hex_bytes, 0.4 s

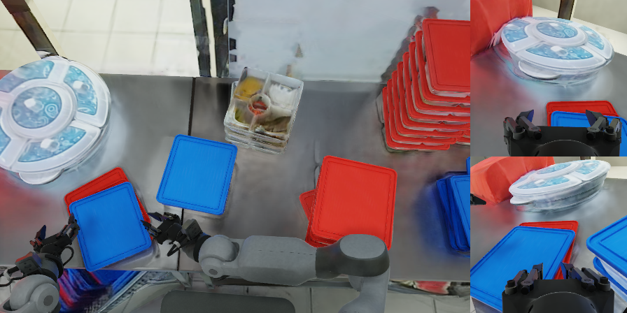R -266 1195 330, -74 49 45, 61 22 76, 31. L -494 1120 302, -22 58 78, 91 -17 38, 86. Camera 1261, 0 91 41, 100 0 0

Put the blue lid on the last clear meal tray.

7DD7DE8638297EB7DBA98800800800800800800092
